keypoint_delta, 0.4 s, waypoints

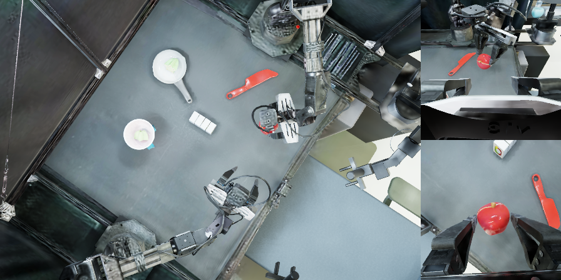R 191 1291 180, -47 88 -8, -14 1 99, 55. L 104 1182 16, 50 47 73, 83 0 -56, 60. Camera 1417, 0 99 10, 100 0 0

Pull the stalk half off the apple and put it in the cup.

R499484505477448460463453370 L500500500503500497496500502
